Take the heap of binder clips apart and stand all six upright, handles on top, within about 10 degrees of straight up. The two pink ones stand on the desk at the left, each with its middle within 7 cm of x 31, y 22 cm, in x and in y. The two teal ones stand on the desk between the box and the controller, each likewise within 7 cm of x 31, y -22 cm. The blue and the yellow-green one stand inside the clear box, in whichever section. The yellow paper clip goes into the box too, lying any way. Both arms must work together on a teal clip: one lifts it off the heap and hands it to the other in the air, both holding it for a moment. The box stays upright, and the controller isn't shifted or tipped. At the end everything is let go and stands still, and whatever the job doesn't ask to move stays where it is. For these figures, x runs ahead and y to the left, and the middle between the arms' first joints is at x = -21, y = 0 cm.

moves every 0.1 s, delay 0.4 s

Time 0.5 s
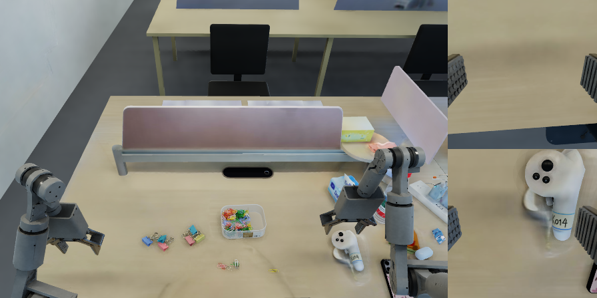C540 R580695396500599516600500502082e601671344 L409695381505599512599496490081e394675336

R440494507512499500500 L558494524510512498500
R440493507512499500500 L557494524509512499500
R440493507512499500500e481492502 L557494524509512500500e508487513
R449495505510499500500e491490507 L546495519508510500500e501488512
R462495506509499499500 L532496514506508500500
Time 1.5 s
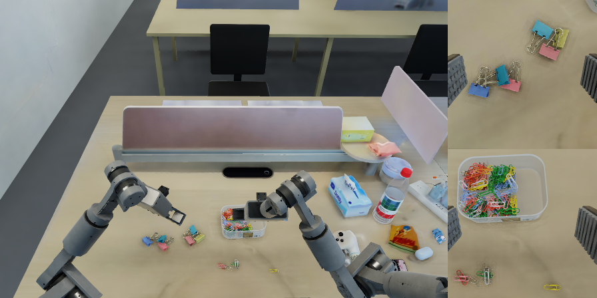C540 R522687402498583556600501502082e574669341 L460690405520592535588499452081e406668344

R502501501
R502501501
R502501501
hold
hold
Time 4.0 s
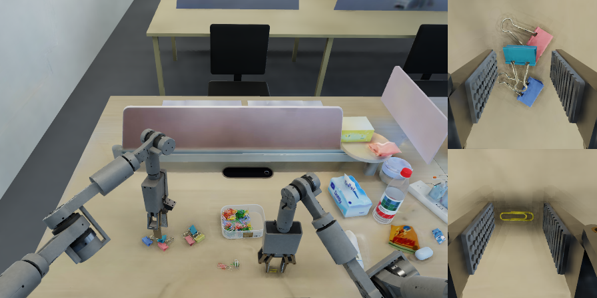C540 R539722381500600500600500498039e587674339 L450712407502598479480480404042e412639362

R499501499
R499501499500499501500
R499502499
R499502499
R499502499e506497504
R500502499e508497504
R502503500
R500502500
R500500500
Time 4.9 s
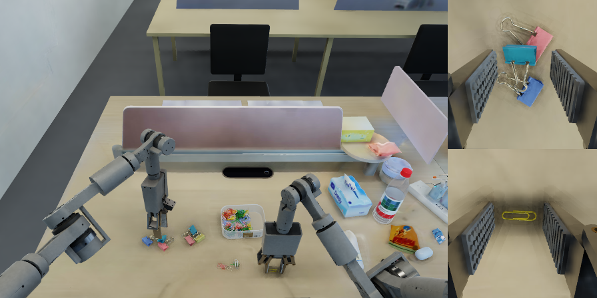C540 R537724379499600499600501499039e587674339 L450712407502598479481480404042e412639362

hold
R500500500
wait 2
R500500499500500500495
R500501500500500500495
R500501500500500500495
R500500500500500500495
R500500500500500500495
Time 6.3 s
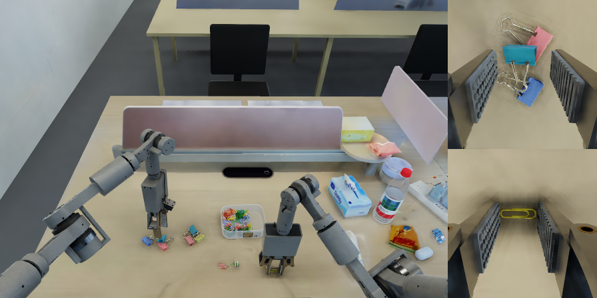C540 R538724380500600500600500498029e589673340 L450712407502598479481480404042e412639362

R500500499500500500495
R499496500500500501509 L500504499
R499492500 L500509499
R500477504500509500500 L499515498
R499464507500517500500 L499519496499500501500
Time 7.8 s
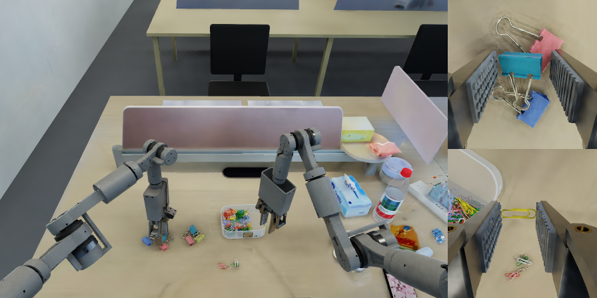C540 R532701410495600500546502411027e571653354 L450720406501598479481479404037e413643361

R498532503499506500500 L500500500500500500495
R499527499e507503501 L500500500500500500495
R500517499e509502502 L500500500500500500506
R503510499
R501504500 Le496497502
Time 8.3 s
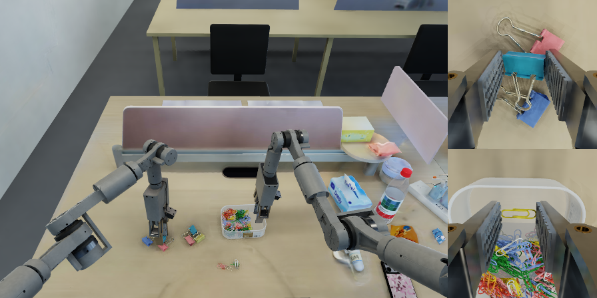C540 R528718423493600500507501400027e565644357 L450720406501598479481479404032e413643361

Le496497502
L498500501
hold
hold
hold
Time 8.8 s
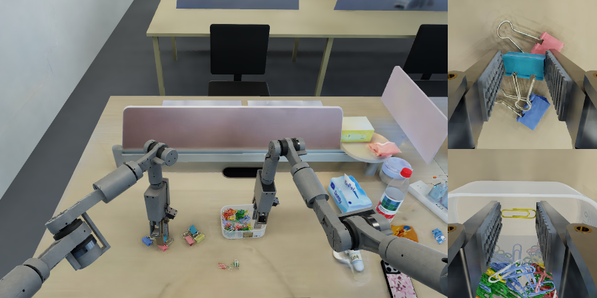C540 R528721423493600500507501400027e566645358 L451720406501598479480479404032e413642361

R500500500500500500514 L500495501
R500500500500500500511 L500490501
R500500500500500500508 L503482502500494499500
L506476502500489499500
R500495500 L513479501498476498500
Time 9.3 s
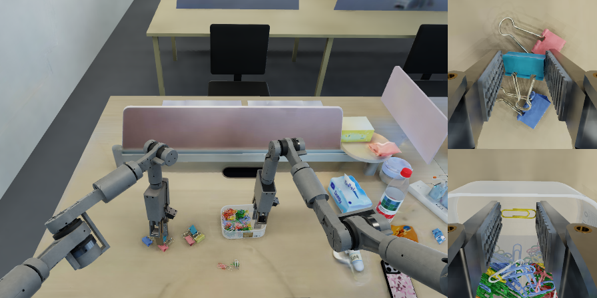C540 R528721423493600500507501400030e566645358 L450720405501598478480479404032e412642361

R500490500 L521483500496463496500
R500480500e508495506 L524486499494459495500
R501471500e509492507 L525487499492457495500
R497470497507495500495 L524488498488456495500
R488472490513492500495 L525487498487457494500
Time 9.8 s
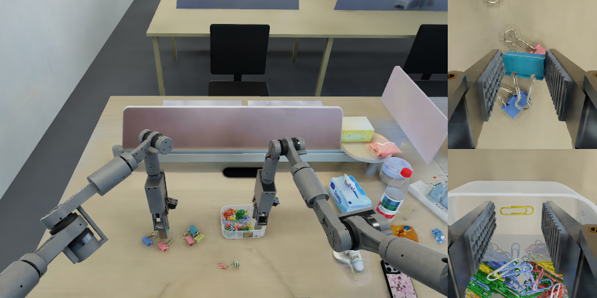C540 R529720422493600499507500400037e567646357 L456710406512597478517476405032e410641362

R477480478522486499492 L525487498484458495500
R468481472530481498492 L524488497482459495500
R465484466531480496494e520543467 L525488498480460495500
R464484466532481494500e524529477 L525488497477461494500
R465483465533481490500 L525488497475463494500
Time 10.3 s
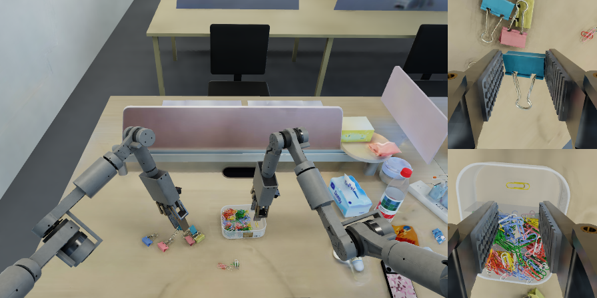C540 R523704419493598520520521404030e571654353 L470703406540589478579454458032e405646360

R464482465533483488500 L524488498475466494500e504518489
R462481465533485487500 L518491498481475496500e505515491
R463481464533487485500e484494500 L513494498487484497500
R469485470526490487500e480489505 L506497499494493498500
R475487479520492489500
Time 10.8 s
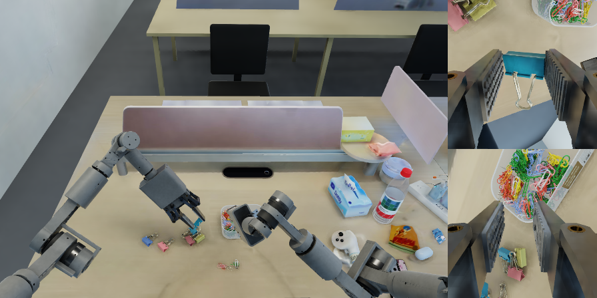C540 R505694401489569572554565447023e576670339 L483696405564574481573448545032e403653356

R487493488511496494500
R495498495503499498500
hold
Re499496504
Re499496504
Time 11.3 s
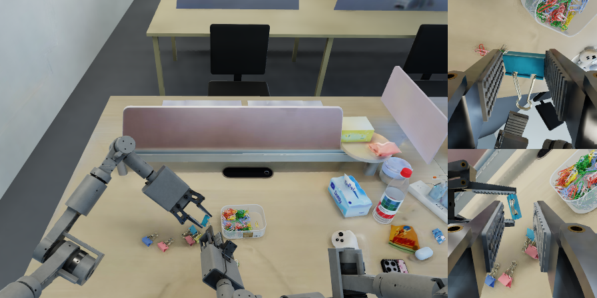C540 R491687387485535593574566487023e570669337 L486694405569570483564452560032e404656354

hold
hold
hold
hold
R499502504501498499500
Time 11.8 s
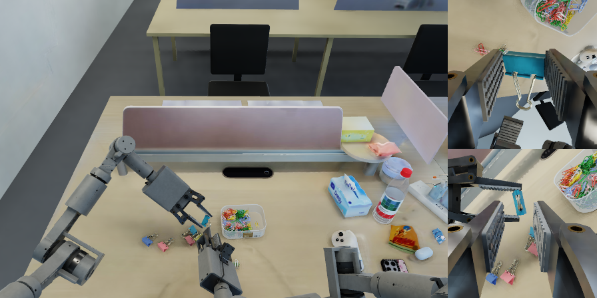C540 R491686387486534593574566487023e569668338 L486694405569570483564452560032e404656354

R498503508501497497500
R499506516501496494495
R497508522502493493495
R498507520502495495495
R499506517501498497495e504491511
R499504510500499499495e500492508
R500500505501500500495
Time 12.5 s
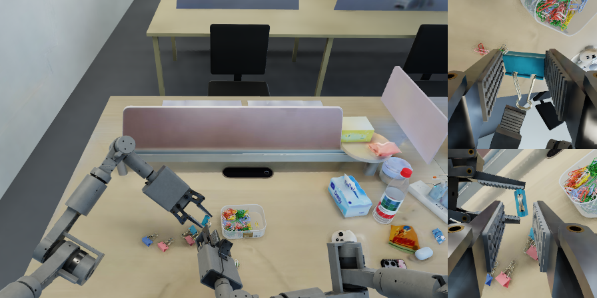C540 R489689393481534592579561494018e571667341 L486694405569570483564452560032e404656354

R500500502501500500495
R500500500500500500495
R500500500500500500495
hold
hold
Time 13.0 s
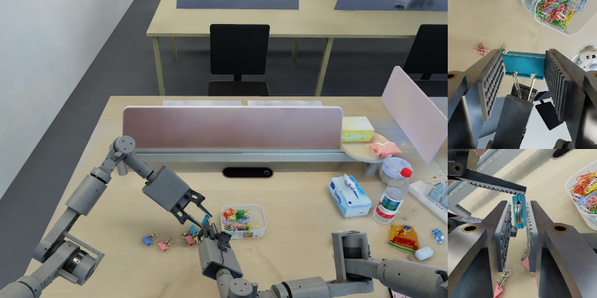C540 R489691398480533592581559496009e574664344 L486694405569570483564452560032e404656354

hold
R500500500500501500508
hold
hold
hold
hold
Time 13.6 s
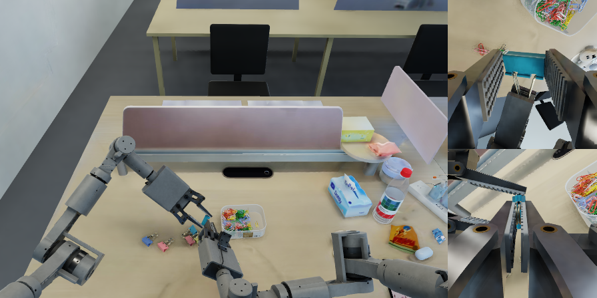C540 R489691398481533592581558496004e574664344 L486694405569570483564452560032e404657354

L500500500500500500514
L500500500500499500510
L500500500500500500507
hold
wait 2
R501498497 L498498501
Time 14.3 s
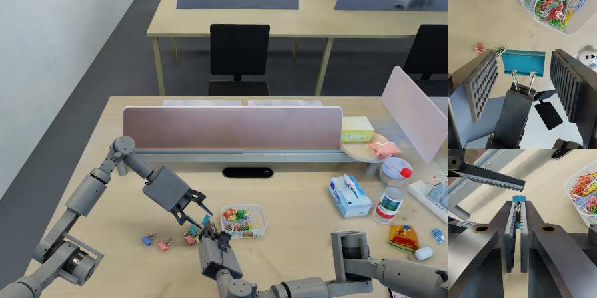C540 R489691398481533592581559496004e574664344 L486695405569570483564452560042e404657354

R503496494 L495495501
R508495491498499499500 L488492502502501501500
R514494489496499498500 L482490504503503502500
R530501498489499494500 L472501503512512506500
R543508507483499490500 L464512503521519510500
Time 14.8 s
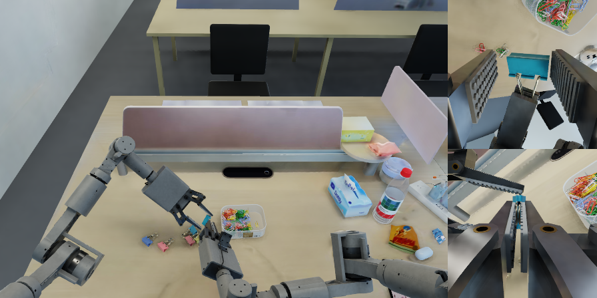C540 R490690397481533593581558496004e575664345 L485694404569570482564452560042e403656354

R554511515481499489500 L460520502524525514500
R557513518479498488500 L456525500526530516500
R560513520478498488500e549471523 L455526500524532517500
R560513520478498489500 L454527500521533518500
R560513520478497489500 L455526500517534519500
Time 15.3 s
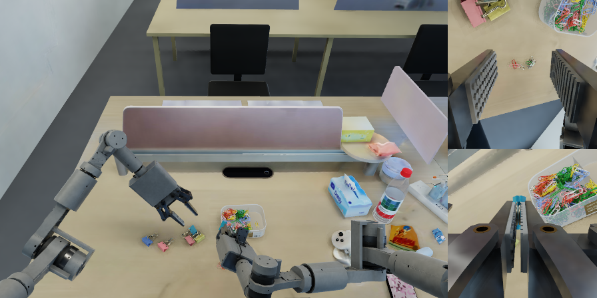C540 R507693396485558580589543486004e587658352 L469696406553584487584450523042e397654355

R560514519477496490500 L455526499515534521500
R557515519478497491500 L465520500511527517500
R554516517480497491500 L474515500506520512500
R536519511487498495500 L486508500503510506500
R519521506493500498500e503509495 L496502499e501504497
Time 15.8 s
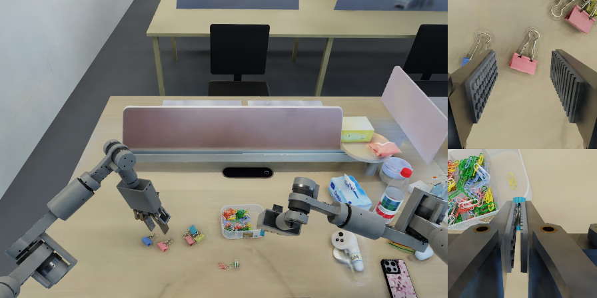C540 R539702405497589546597513482004e610646361 L445710406515599501585487450042e390655354

R508518501497500499500e498512495 L499500500
R501514499
R500507500
R500503500
hold
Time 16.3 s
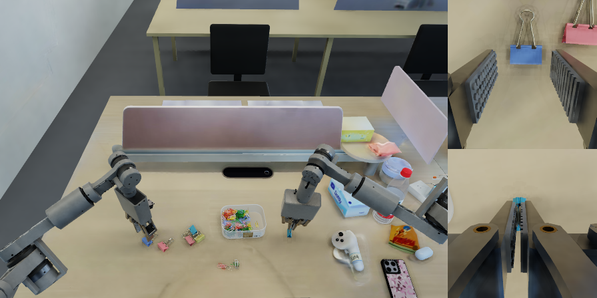C540 R555712411504597526599500484004e618641362 L438714406505600505576500435042e386655352

hold
hold
hold
R500500500500500500514 L500505500
R500500500500500500514 L500509499500501501500
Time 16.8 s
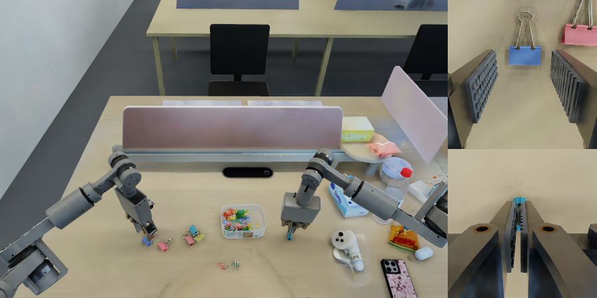C540 R555713411504597526599501484004e618643361 L438714406505600505576500435042e387656352

R500500500500500500511 L500515498500502501500
L501520499
R500495499 L500516499
R499490497 L500511499
R499484496 L500506500
R499479496 L500503499
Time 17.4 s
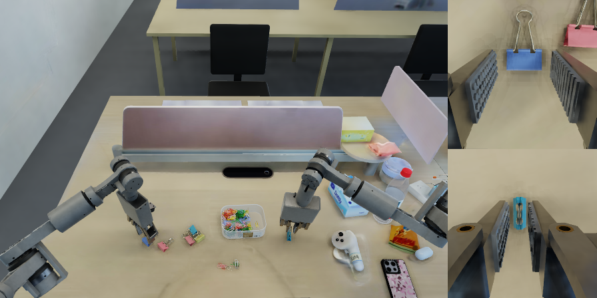C540 R555713411504597526599501484015e618643361 L438720406504600505575500434042e387657351

R499485498 L500501500500501500495
R499492499 L500500500500501500495
R500497500 L500500500500500500492
L500500500500500500492
L500500500500500500492
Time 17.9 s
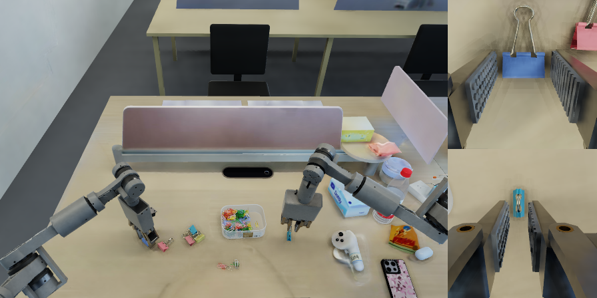C540 R555707408504597526599500484015e618641362 L438723406504600505575500433041e387659350

L500500500500500500492
L500500500500500500492
L500500500500500500495
R492497498498497504508 L500495500500500500506
R482494497497494508508 L500490500
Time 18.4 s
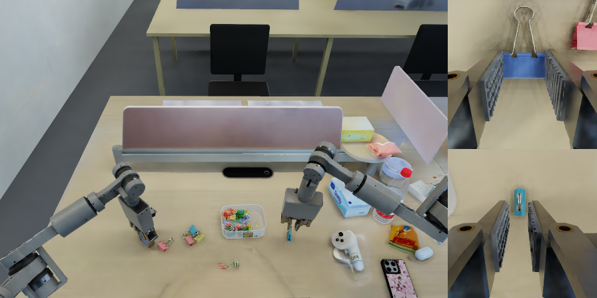C540 R555706408504597525599500484015e618640363 L438723406504600505574500433030e387659350

R465488495495490516507 L506480498502501498500
R451484492492485523500 L512472496503503496500
R446482492492484527500 L528472491507506489500
R444481491493484528500e494525489 L542472487511509484500
R444482491494484529500e485530488 L548474482512510483500
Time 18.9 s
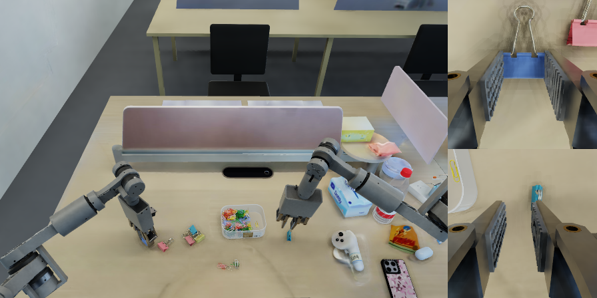C540 R544702406487597520599514494021e619642362 L439719405505600506574500433030e386659349

R441482490494484530500 L551475481513510481500
R444482490495486529500 L551476480514510482500
R444481490496487529500 L549477480515510483500e504528471
R458487492497490522500 L536483484511507487500e506523475
R471491495497494515500 L524491488506504492500
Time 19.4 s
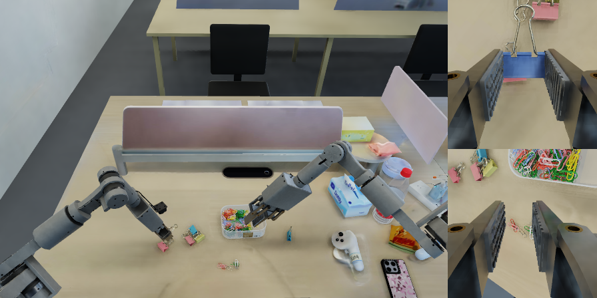C540 R513691401436576495574564520021e615651357 L462702398535591523561496421031e383665343

R486496498498497507500 L511496494503502497500
R497499499 L502500497
hold
Re497503498
Re496503498
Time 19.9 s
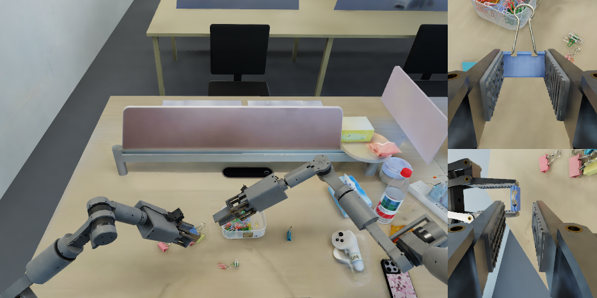C540 R494686397415549479543587525021e603659354 L479694392555576534552500414031e384674333

hold
hold
hold
R496502499
R492504498
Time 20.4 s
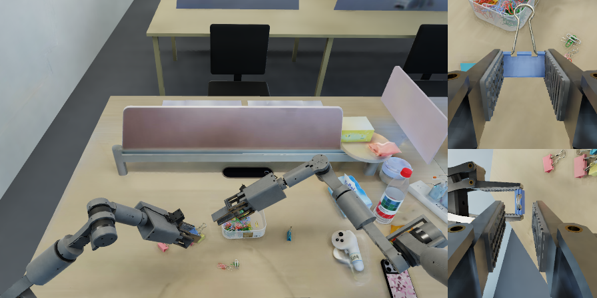C540 R494685398415548479543587526021e601659354 L479694392555576533552500414031e384674333

R485507496501500500495
R480510494501500500495
R482509494500500500495
R486507496500500500495
R492504498500500500495
R497501499500500500495
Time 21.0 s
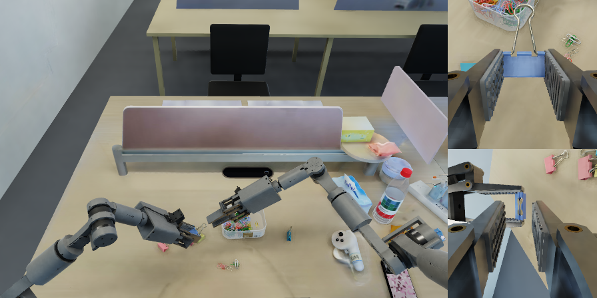C540 R488687396415549480543586526017e598660353 L479694392555576533552500414031e384674333

R499500499500500500495
R499500500500500500495
R500500500500500500495
hold
hold
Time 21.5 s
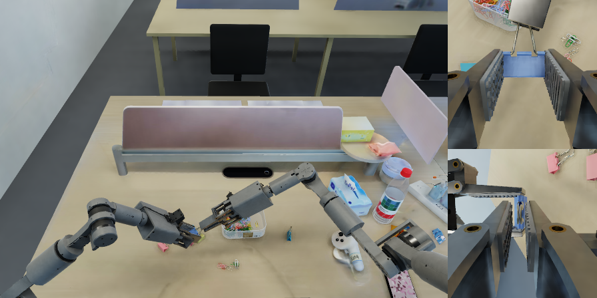C540 R485690395415549480543586526006e595661353 L479694392555576533552500414031e384674333

hold
R500500500500500500508
hold
hold
hold
L500500500500500500514
L500500501500500500512
L500500500500500500509
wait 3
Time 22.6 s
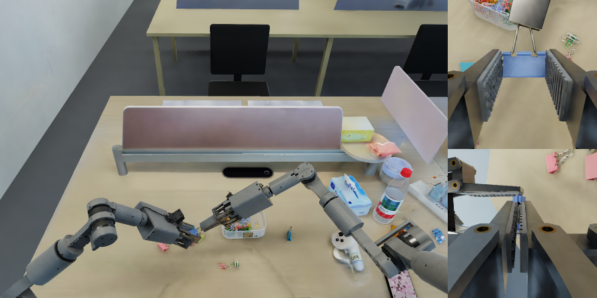C540 R484690395415549480544586526003e595661353 L479694392555576533552500414040e384674333

hold
R502498502 L498497499
R505497503 L496494498
R511489507501501498500 L491492497498500501500
R515482510501501497500 L486490497497499503500
R516467512503503491500 L480502504491497511500
R516455513504506485500 L476516510484495518500
R520453517506506483500 L474522517482493523500
